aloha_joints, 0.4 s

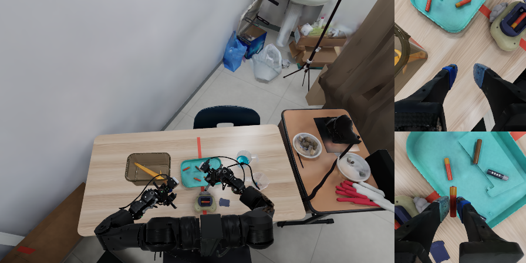R joints 32 22 -53 75 35 15 -51, 321 -27 74, 27 38 -88, 81 -59 0, 9. L joints -11 -70 48 112 -50 -9 34, 232 151 128, 34 -41 -85, -76 -65 0, 23. Camera -109 45 1244, 53 -2 -85, -4 -100 0
[-0.193, -1.219, 0.837, 1.949, -0.868, -0.154, 0.595, 0.25, 0.556, 0.392, -0.928, 1.303, 0.613, 0.259, -0.896, 0.10]

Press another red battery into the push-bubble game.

[-0.193, -1.219, 0.837, 1.949, -0.868, -0.154, 0.595, 0.26, 0.522, 0.512, -1.008, 1.459, 0.600, 0.471, -0.859, 0.00]
